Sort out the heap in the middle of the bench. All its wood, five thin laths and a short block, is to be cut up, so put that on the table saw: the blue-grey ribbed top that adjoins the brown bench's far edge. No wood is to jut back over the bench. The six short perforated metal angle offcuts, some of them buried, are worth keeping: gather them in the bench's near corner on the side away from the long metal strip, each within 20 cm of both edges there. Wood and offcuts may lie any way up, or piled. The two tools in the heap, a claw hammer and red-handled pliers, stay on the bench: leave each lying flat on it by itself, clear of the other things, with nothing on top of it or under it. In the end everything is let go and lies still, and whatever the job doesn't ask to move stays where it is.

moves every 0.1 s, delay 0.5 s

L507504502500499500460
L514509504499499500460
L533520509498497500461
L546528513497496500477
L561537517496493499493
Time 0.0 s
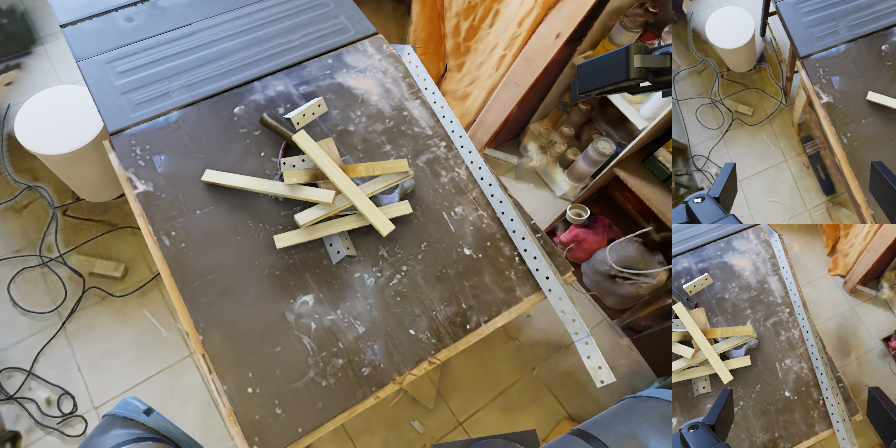C564 R572586332494587548599501511088 L400589311495588547599498515088

L564540518495493499500
L568542519494491499500
L568542519494491499500
L569542520494490498500
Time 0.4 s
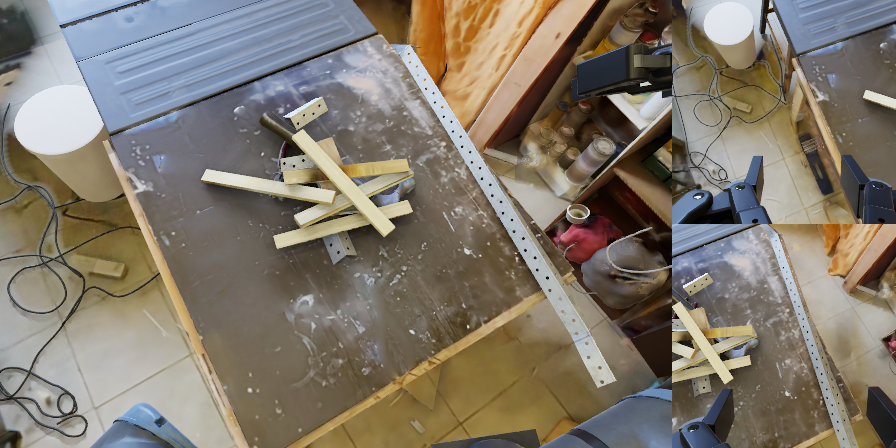C564 R572586332494587548599501511088 L407594313494589545598498517051

L568543519493490498500
L568543519493490498500
L568541519493489498500
L568540520494489497500
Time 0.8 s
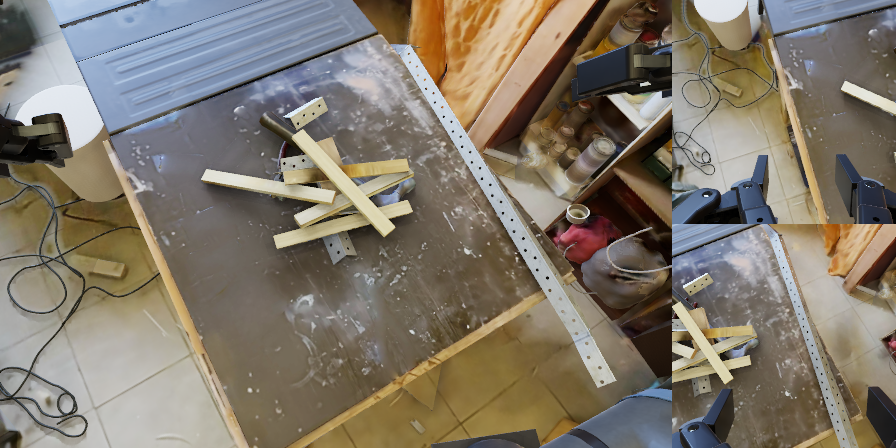C564 R572586332494587548599501511088 L433610320490592538596499529048

L568540520494489497500
L568541520494490497500
L568541520494490497500
L568541520494490497500
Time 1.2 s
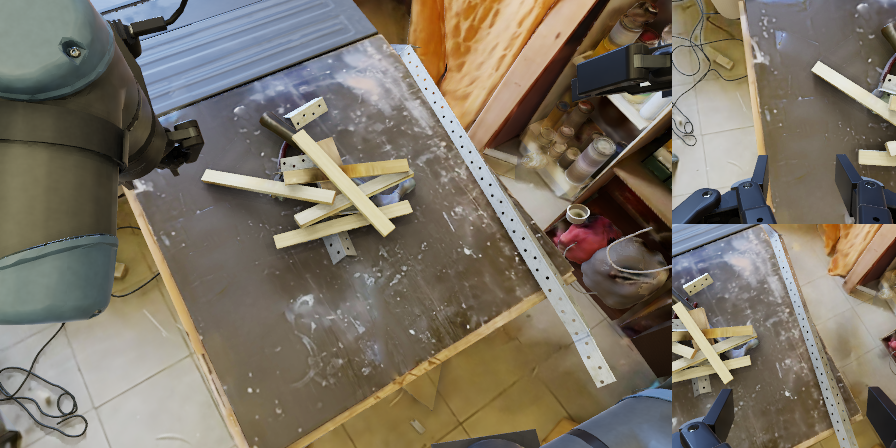C564 R572586332494587548599501511088 L458625327488595528591499541048

L569542520495490496500
L569542519495491497500
L569542519496491497500
L565539518496493497500
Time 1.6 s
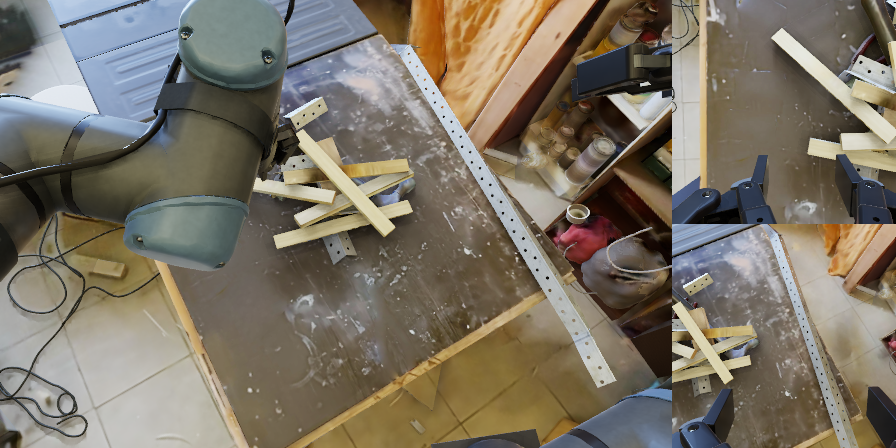C564 R572586332494587548599501511088 L482640334489598519585500552048

L560537517497494497500
L544526513498496498500
L531518509499497499500
L513507504
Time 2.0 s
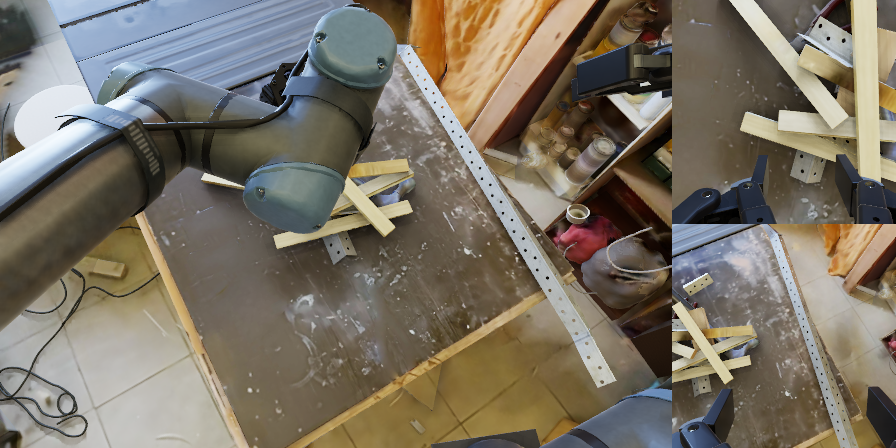C564 R572586332494587548599501511088 L506655341491599512578500562048

L506503502
hold
hold
hold
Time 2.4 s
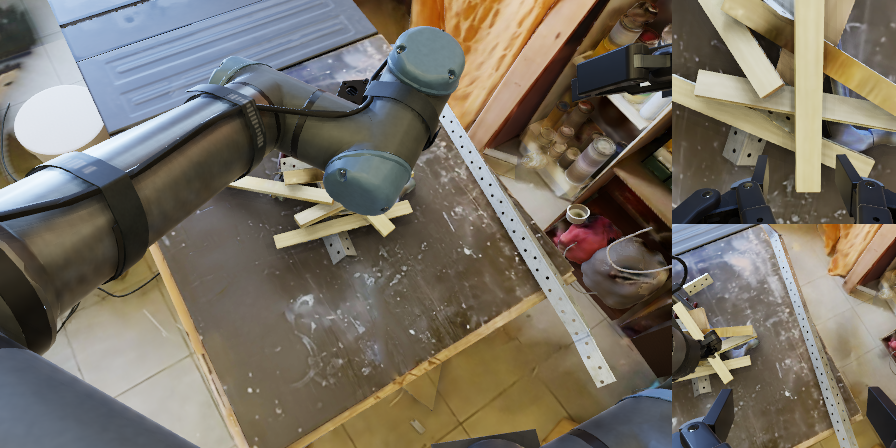C564 R572586332494587548599501511088 L523666346493599508574500567048

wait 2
L501507499
L502513498
L502527497
L502537497
L501539498
L500533500
L498522500
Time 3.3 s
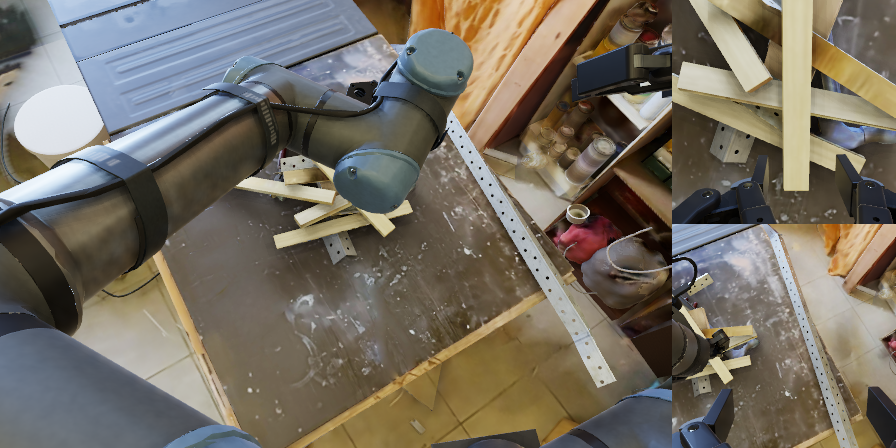C564 R572586332494587548599501511088 L525668346493599508574500567048

L498516500
L498508500
L499504500
L499502500499500500460
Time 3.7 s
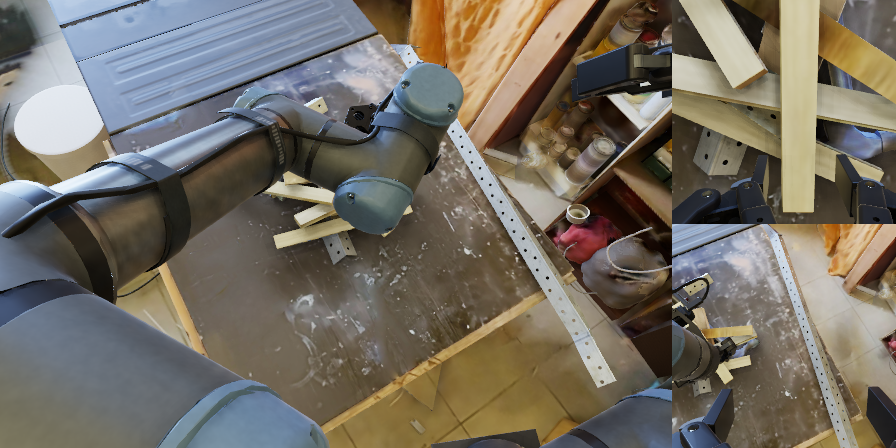C564 R572586332494587548599501511088 L526680346493599508574500567048

L500502500499500500460
L500501500499500500460
L500500500500500500470
L499500500500500500474
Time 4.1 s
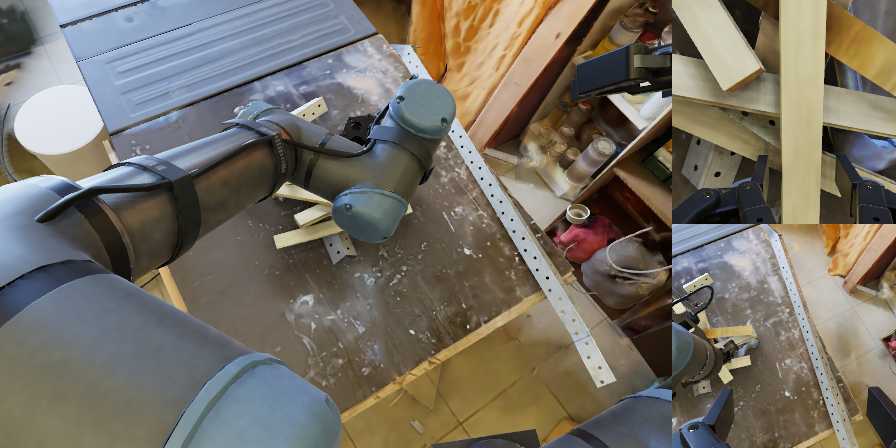C564 R572586332494587548599501511088 L525684346493599508574500567048

L499500500500500500474
L499496500500500500474
L500492499
L500482500
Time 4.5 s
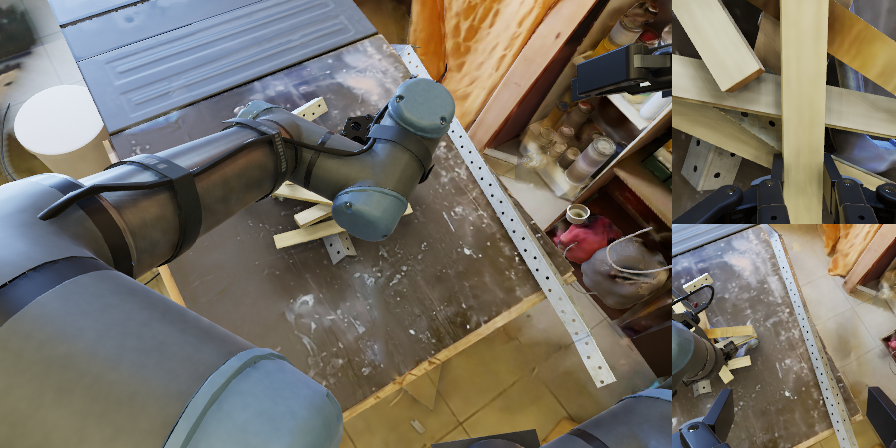C564 R572586332494587548599501511088 L525684346493600507574500567027

L501474501
L501467501
L500466501
L500473501
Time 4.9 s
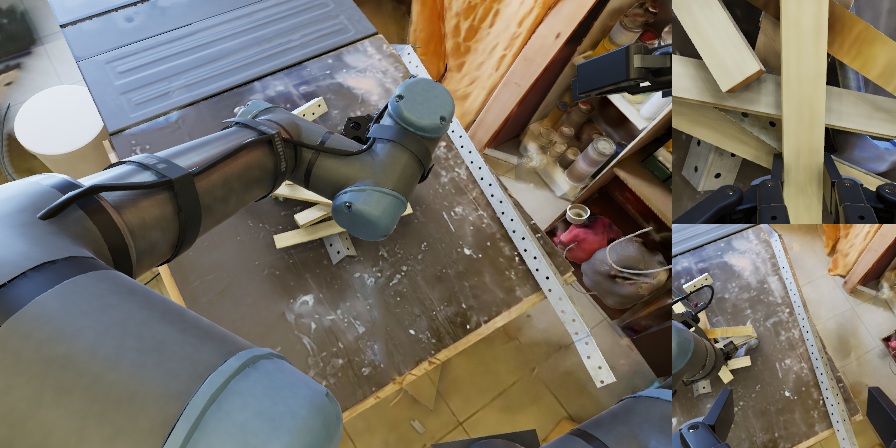C564 R572586332494587548599501511088 L525684345493600507574501567027

L500481501
L500491500
L500495500
L500498501
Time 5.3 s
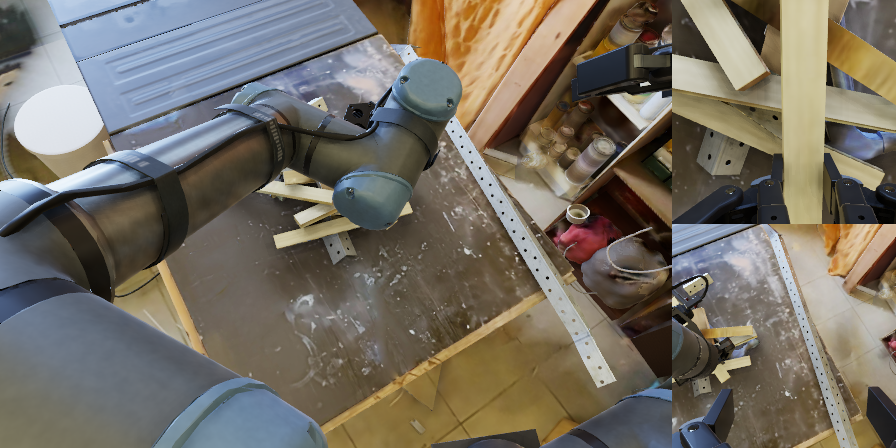C564 R572586332494587548599501511088 L525674345493600507574501567027

hold
hold
hold
hold
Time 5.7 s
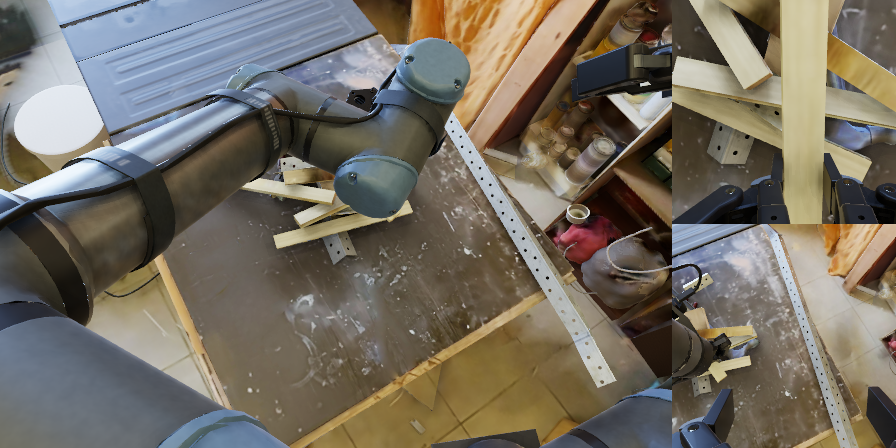C564 R572586332494587548599501511088 L525670345493600507574501567027

L495499506500499500490
L489499511500497500490
L474500526500492499490
L462502536499488499490
L449502549499481499490
L445502553498478499490
L441502557499474499490
L442502556499474498490
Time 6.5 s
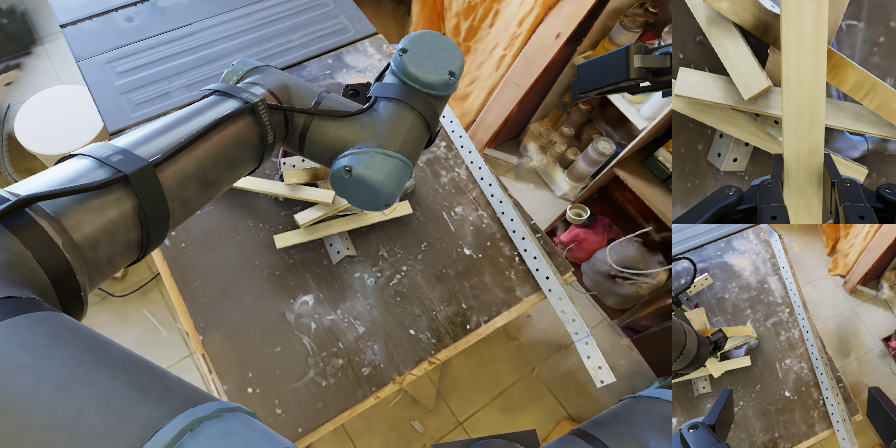C564 R572586332494587548599501511088 L523669348493600507572500569027

L441502556499471498490
L441502556499471498490
L441503557499470498490
L442503556499470498490
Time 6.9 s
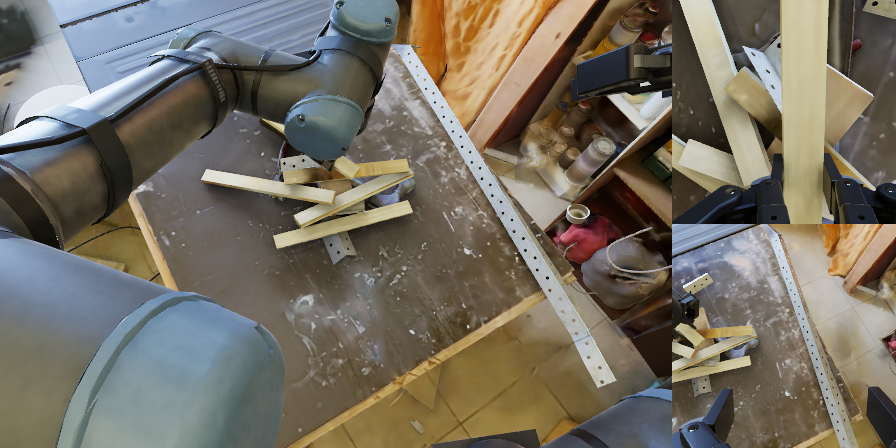C564 R572586332494587548599501511088 L505669366493600505555500584027

L442503556499470497490
L442503556499471498490
L441504556500472498490
L442506556500473498490
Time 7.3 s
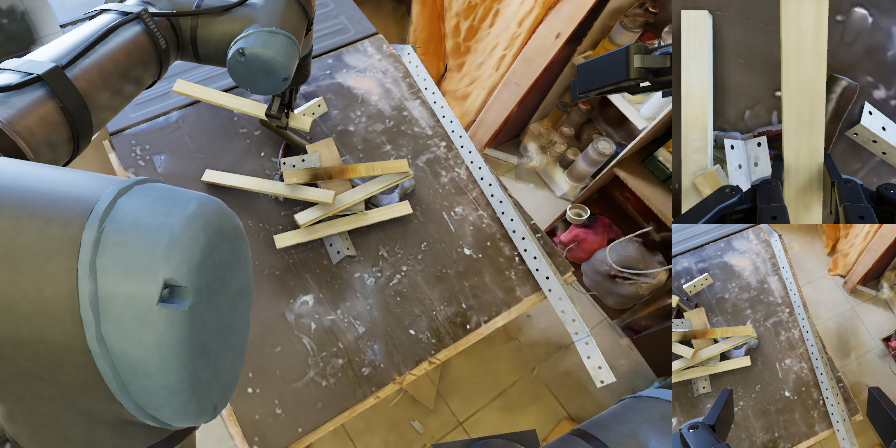C564 R572586332494587548599501511088 L481669389495600501518500598027

L450519548500477498490
L459532540500481499490
L475545524500485499490
L483548516500487499490
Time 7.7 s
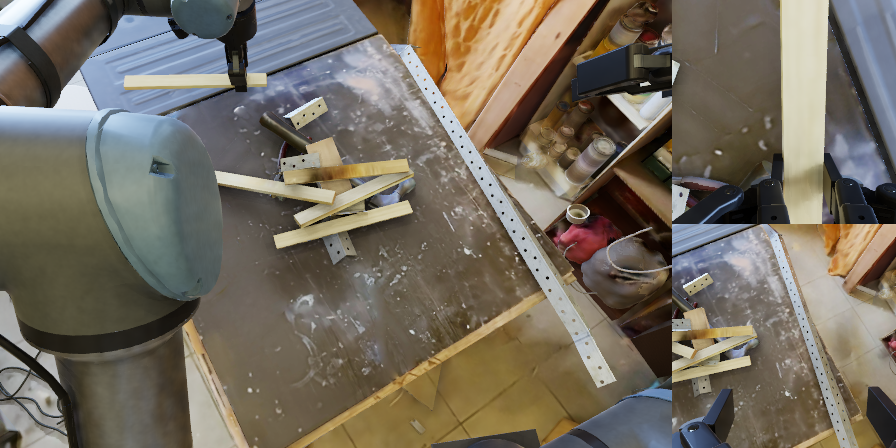C564 R572586332494587548599501511088 L460669409497600500481500598027

L494542506500492499490
L497536502499496500490
L500524500
L500521499
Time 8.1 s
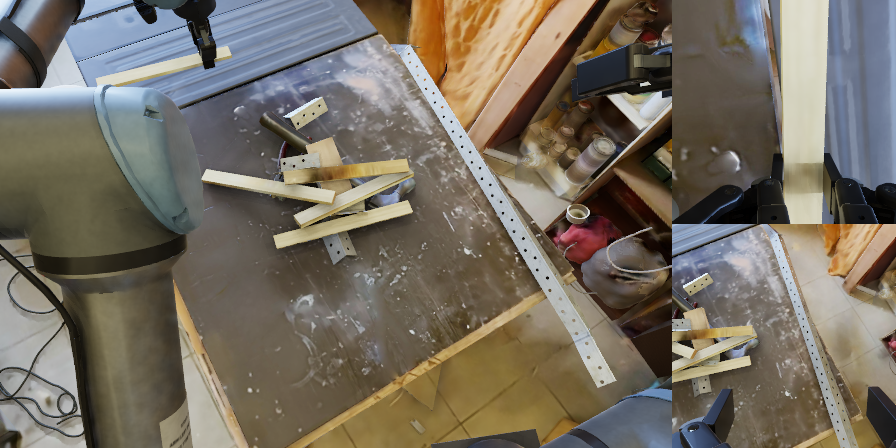C564 R572586332494587548599501511088 L444677425499600500457500590027

L501512499500500500514
L501508498500500500511
L501504498500500500511
L501502499500500500506
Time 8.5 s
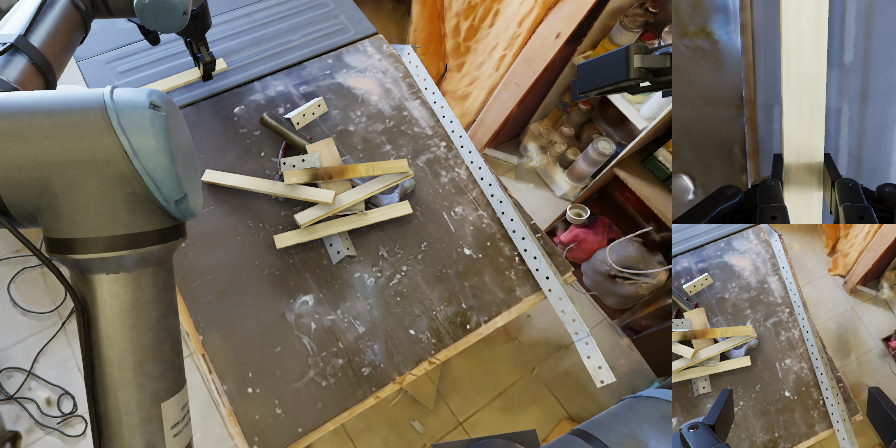C564 R572586332494587548599501511088 L443690426500600500450500587027

hold
hold
hold
hold
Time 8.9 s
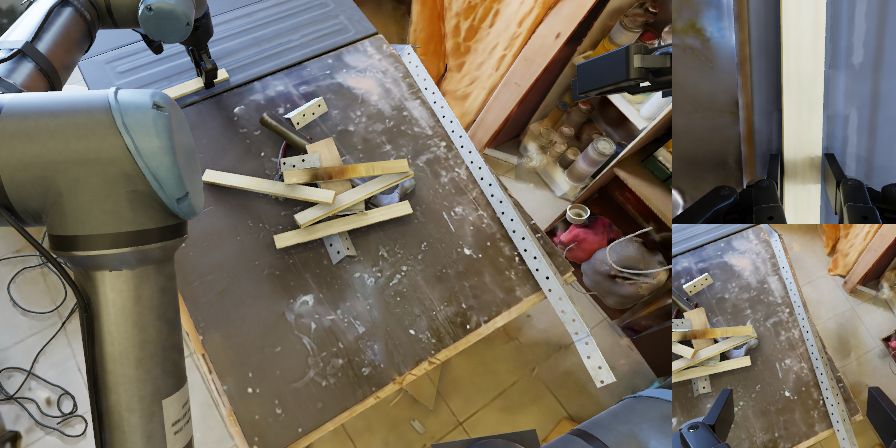C564 R572586332494587548599501511088 L443692426500600500450500587039

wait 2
L500492500
L500484500
L500462500501502501500
L500446500503504502500
L511435490504506503500
L521437480504506503500
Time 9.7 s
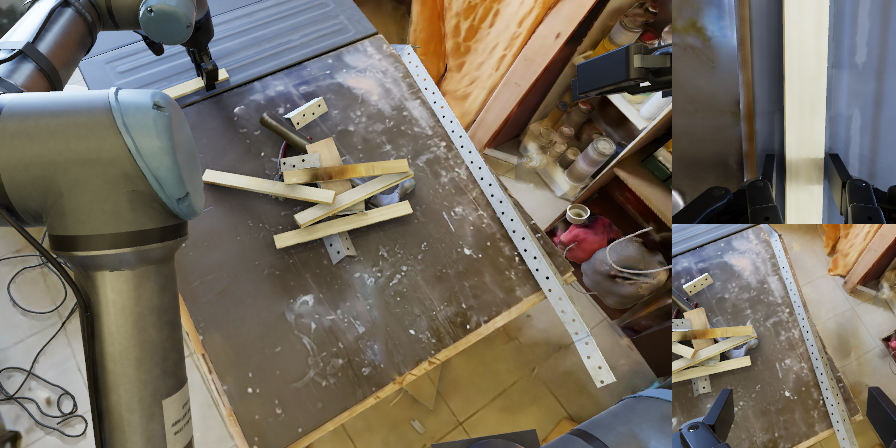C564 R572586332494587548599501511088 L443692426500600500450500587038

L540458463505507503511
L549477454505507504511
L557495446506508504510
L557497447506507504500
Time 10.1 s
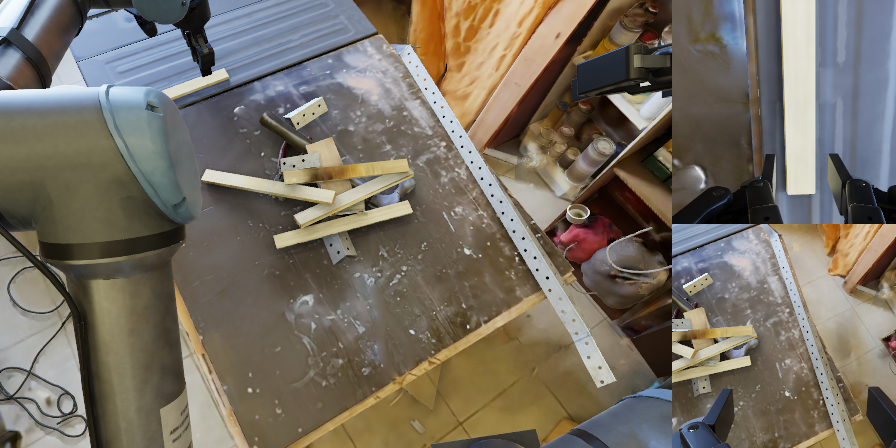C564 R572586332494587548599501511088 L443676426498600503454496588038

L558500446506508503500
L558500447506508503500
L558500446506508503500
L557501447506507503500
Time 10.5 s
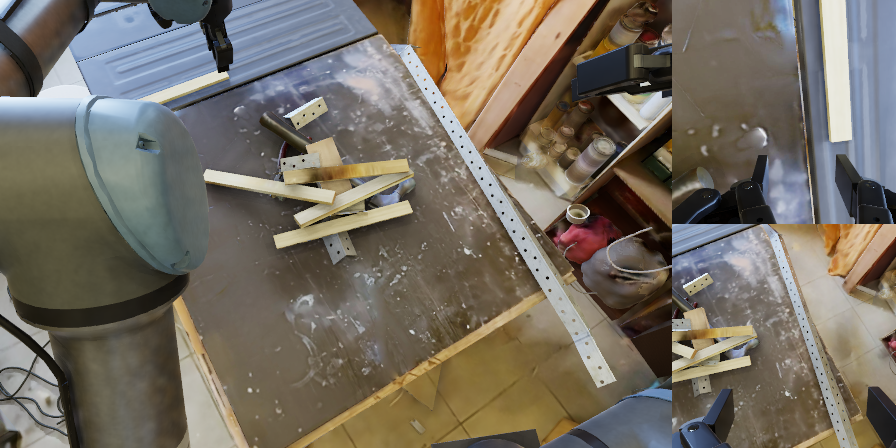C564 R572586332494587548599501511088 L460665410494599509462489592049

L558501446506507503500
L558501447506507502500
L554501450505506502500
L550500454504505502500
